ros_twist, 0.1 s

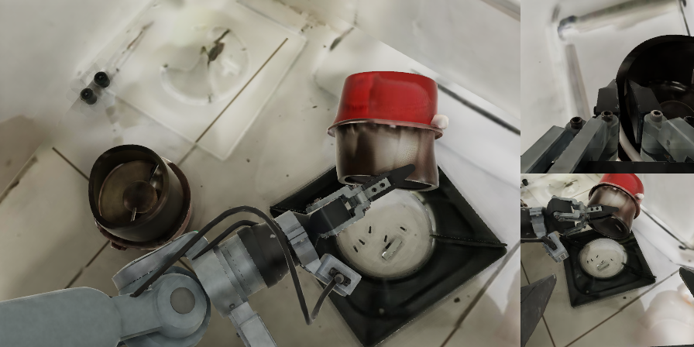R 246 -244 255, 65 41 -64, 54 -84 0, 101. L 404 -149 145, 68 -73 -8, 13 23 -96, 9. Camera 182 -157 861, 25 21 -94, 22 -96 -16

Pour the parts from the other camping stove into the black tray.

right_twist: {linear: {x: 0.000, y: 0.000, z: 0.000}, angular: {x: 0.00, y: 0.00, z: 0.00}}
right_gripper: {position: 0.101}
left_twist: {linear: {x: -0.047, y: -0.015, z: -0.016}, angular: {x: 0.36, y: -0.47, z: -0.17}}
left_gripper: {position: 0.000}
